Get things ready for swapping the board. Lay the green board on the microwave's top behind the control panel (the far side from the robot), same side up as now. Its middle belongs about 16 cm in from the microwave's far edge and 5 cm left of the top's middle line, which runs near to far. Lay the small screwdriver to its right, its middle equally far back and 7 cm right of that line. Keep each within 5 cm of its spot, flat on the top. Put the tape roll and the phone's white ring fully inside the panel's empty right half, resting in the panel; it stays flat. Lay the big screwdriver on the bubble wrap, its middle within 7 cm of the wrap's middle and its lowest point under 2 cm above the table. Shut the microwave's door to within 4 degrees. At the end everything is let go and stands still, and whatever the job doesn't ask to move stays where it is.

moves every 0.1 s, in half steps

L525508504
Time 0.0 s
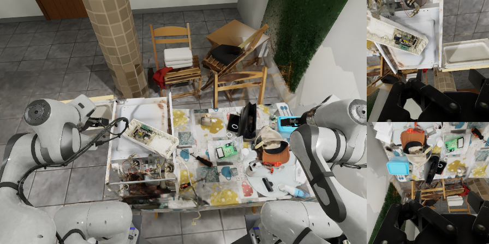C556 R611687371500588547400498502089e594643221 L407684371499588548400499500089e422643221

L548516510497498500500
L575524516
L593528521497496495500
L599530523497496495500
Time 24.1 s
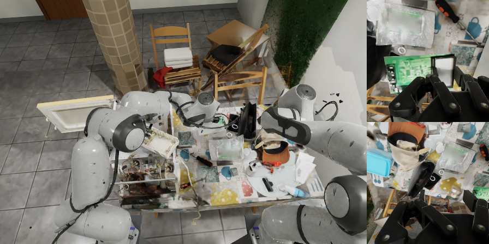C556 R602727402496596529404505472076e601615276 L530762418509598520402512487037e443643340

R485564574493484497500 L415424476495500506490
R489552561494488499500 L425436477495500506490
R490556563494486499495 L421434477495498506490
R490558566493486497495 L416434478495498506490
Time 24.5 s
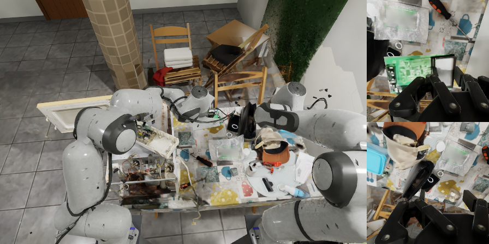C556 R600734409495597525406504466075e600615289 L523754419509598520402512486037e439637336

R489564571493484497500 L409430478495498506490
R490552563495488496500 L422442476495500506490
R491556565495486496500 L418444477495500506490
R491560567493486497500 L415444476495498506490
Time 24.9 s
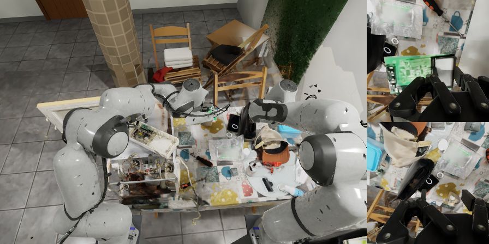C556 R598743417495598520409504459071e596618304 L513744421508598520402512485037e434631330

R487566572493484497500 L406440478493498505490
R489554561496488498500 L418450477496498505490
R487558562493486497494 L414452477496498505490
R484560565493486497494 L411454477496498505490
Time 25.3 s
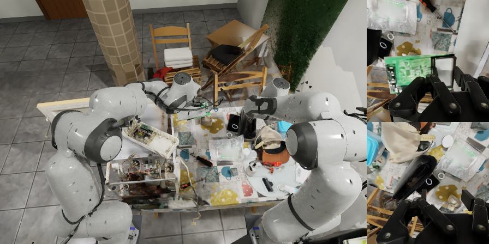C556 R597752424496598517412505453067e593622316 L503737423508598520402512484037e431627324

R482566569492484499495 L402452478493498505490
R484556557493488500500 L416460478493500505490
R484560557490486500500 L412464479495500503490
R487562558490486500500 L410466480495500503490
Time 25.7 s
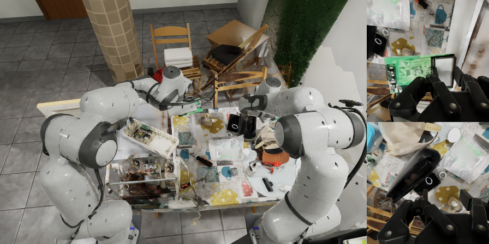C556 R595760432497599514415505447065e591629327 L493731425508598520402511483037e428624319

R486566564489484498500 L402466478495498503490
R489554554490488500500 L416474478495498503490
R487558555490486500495 L412478479495498503490
R487560558488486501495 L407482479495498503490
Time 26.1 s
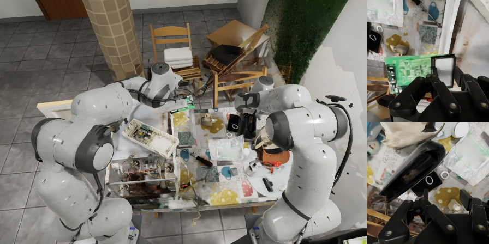C556 R593769439498599510419505441062e589636336 L482727427507598521402511482037e427622314

R486566564487484499500 L398484483495498503490
R491554553490486500500 L413486480495498503490
R492562555490486500500 L411492481495498503490
R492568552489484498500 L409496481494498502490
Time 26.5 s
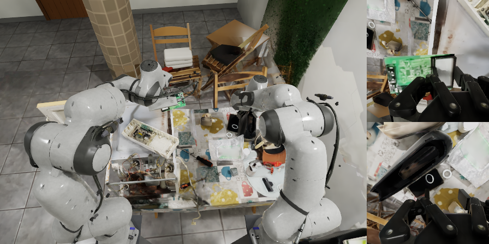C556 R591777446499600506423503436059e588645345 L470726429506598521402510481037e425620312

R490574556488482496500 L401500484494498502490
R494562548491486497500 L417500482494498502490
R495568545492488499495 L415506483
R496574539492488499495 L415510483
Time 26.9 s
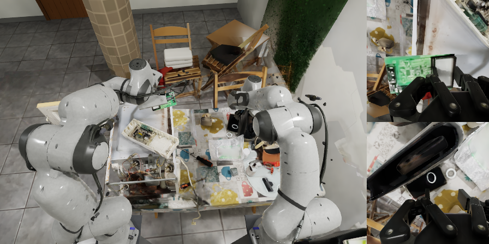C556 R589787452500600503427502432057e587655352 L457726431505598520402509480037e423620311

R497582538492488499500 L406514485
R500568532492490499500 L423510483
R499574527494494499500 L422512486
R499578523496496501500 L422514489498498497490
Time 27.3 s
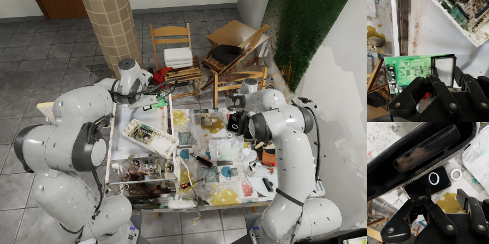C556 R589797456501600500429501429054e587665357 L445728432504598519402508480037e421620311

R499588520 L414518492
R501572516 L429516493
R503566515 L428518494
R503560515 L426522498498498497490
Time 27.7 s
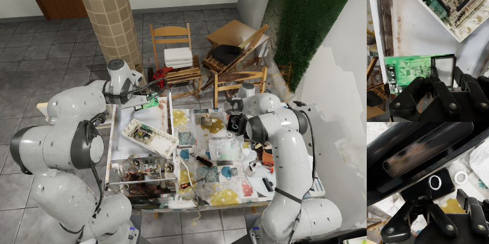C556 R588808456501600498429499429054e587674360 L433730434504598519403508479037e419620312

R502560513 L418524501
R501548512 L434522500
R501532512 L433526502
R501516512 L432528504499498496490
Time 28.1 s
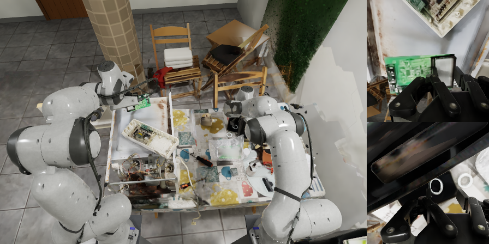C556 R588815457501600498430499429054e587679361 L421733434503598519403507478037e416621314

R501506512 L426530505
R501502512 L438552499
R503502508 L457570491
R502504503 L481576484498500494490
